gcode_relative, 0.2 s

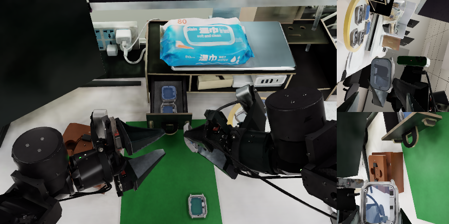R 321 -38 177, 48 69 -54, -20 -52 -83, 36. L 317 23 180, 38 -92 -11, 23 -2 97, 48. Camera 72 19 604, 59 -3 -80, -5 -100 0

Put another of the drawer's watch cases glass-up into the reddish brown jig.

T1 G91 G1 X-7.7 Y1.5 Z1.6 A8.4 B0.8 C-0.7 S25.5
T2 G91 G1 X-0.2 Y-5.7 Z-0.2 A0.0 B0.0 C0.0 S48.1
